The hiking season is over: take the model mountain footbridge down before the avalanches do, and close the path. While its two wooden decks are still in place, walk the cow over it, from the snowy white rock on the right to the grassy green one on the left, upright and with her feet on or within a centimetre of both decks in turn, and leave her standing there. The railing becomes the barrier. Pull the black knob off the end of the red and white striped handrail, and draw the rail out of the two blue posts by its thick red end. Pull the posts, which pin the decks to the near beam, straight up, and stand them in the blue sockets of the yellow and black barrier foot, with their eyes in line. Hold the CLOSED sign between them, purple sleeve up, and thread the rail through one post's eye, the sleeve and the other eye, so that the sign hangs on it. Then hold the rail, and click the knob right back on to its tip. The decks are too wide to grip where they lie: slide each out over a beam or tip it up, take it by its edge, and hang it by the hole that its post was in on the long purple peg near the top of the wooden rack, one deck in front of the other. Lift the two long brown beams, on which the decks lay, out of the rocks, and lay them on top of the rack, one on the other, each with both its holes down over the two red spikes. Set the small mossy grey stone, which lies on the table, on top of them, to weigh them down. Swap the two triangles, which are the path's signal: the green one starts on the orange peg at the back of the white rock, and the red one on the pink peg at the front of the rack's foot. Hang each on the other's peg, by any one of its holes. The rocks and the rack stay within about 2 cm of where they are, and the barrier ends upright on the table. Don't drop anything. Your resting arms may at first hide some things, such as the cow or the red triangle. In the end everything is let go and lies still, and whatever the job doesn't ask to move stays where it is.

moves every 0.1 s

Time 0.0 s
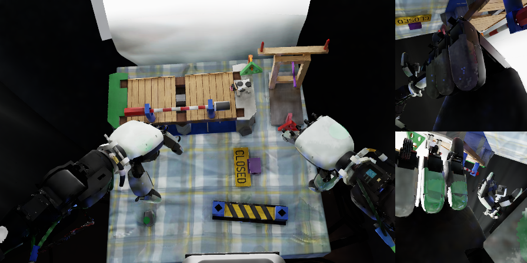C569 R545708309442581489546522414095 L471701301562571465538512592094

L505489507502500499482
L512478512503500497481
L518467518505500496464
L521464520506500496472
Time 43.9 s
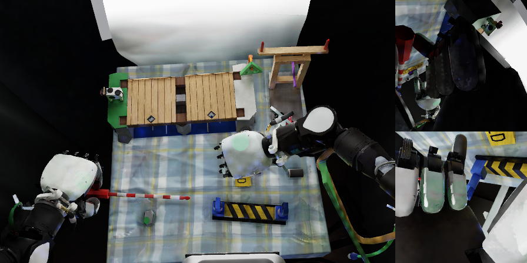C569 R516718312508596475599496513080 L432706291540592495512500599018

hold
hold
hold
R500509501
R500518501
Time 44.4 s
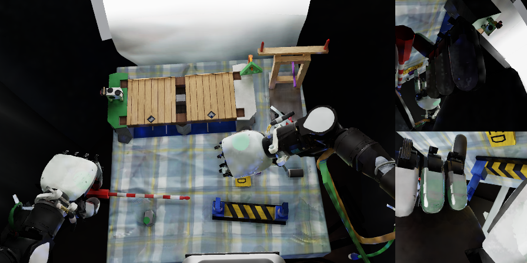C569 R517719312507597475599496513080 L432706291540592495512500599018

R502521500
R501520498
R500514499
R500511500
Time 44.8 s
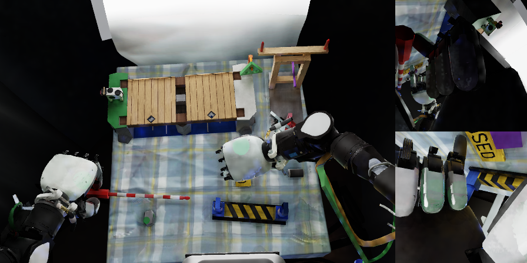C569 R517725312508596475599496513080 L432706291540592495512500599018

R500506501500500500460
R500503500500501500460
R500501500500500500460
R500501500500500500460
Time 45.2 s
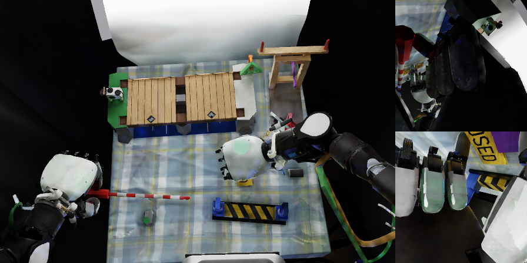C569 R517726312507597475599496512061 L432706291540592495512500599018

R500501500500500500460
R500500500500500500460
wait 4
R500488499500502501490
R501476499500503501490
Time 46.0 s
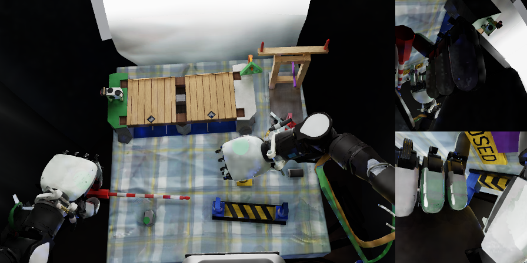C569 R517725312507596474599495511061 L432706291540592495512500599018

R500474496501512504490
R501478495501522507490
R504485491501527507490
R506489490501527506490
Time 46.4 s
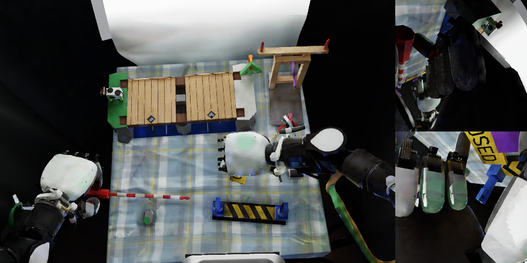C569 R516716310490597476598506482061 L432706291540592495512500599018

R505489488499528503490
R503489488496529501490
R501488487494529499490
R500488486492528497490
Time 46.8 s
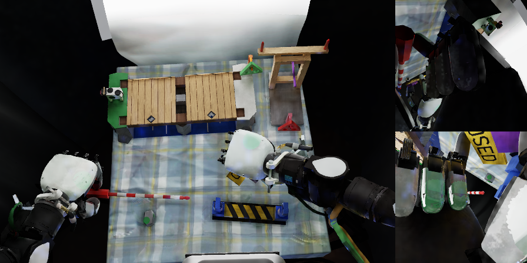C569 R517713307480595477583504444061 L432706291540592495512500599018

R498487487490525494490
R496487487488523492490
R496489484481521489490
R495488487481516487490
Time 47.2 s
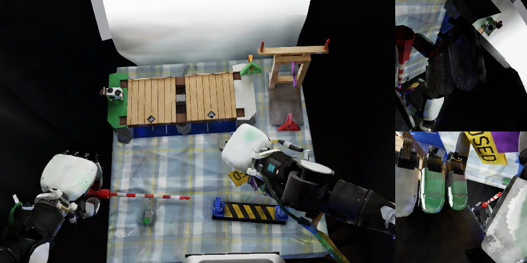C569 R518709302482592464559481422061 L432706291540592495512500599018

R492487490480512486490
R495488494479510485490
R495491495477509485490 L507504499
R495492495477507485490 L515507497500501499490
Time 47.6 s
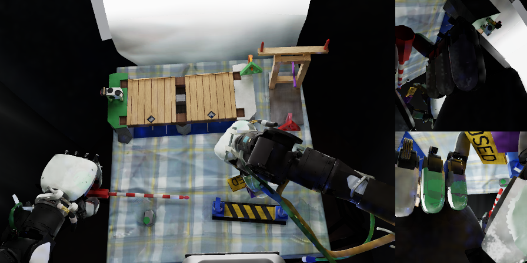C569 R518705297493578438542446427061 L433707291539592496511499599018

R495496492477506486490 L523507496499502498490
R495499489477505487490 L526507495498502498490
R496504487481503491490 L525503496499501497490
R496507487486502494490 L522501497
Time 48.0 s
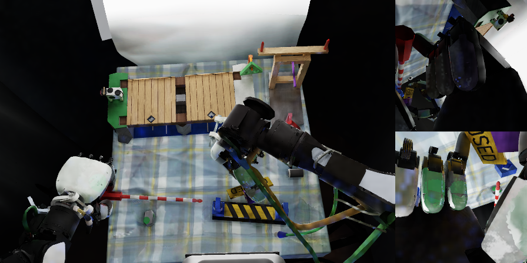C569 R516705293498558419529422444061 L440708290539592495512500599018

R497507488490501496490 L517501498
R499505492493500497490 L513501498
R499502496497500498490 L509501498
L505500499
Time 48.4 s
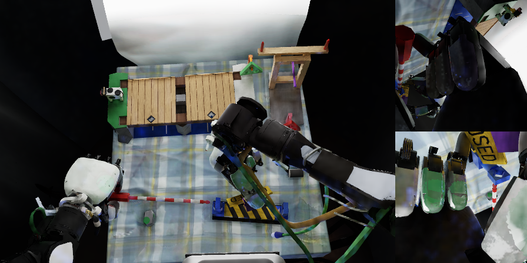C569 R516707290500551414527417451061 L443708289540591495513500599018

L503500500
L502501499
L502501499
L502501499
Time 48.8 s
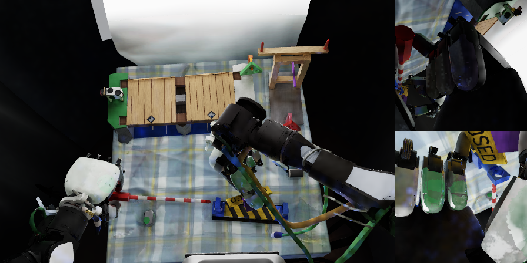C569 R516707289500551414526417451061 L444708290541591495513500599018

hold
hold
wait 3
R500502499496505500490 L501500500500501500490
R501505498491511500490 L503501499500502499490
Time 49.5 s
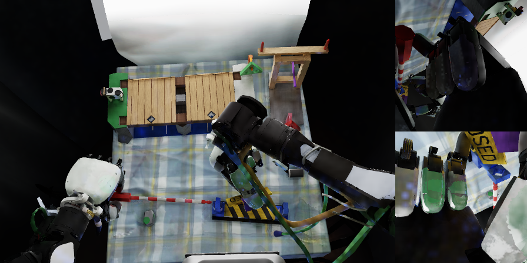C569 R515707289496548412525415453061 L444708289541591495513500599018

R502507498489514499490 L506501499
R503507499490513498490 L507501499
R502505500494508499490 L506500500
R501505500494508499490 L508499500
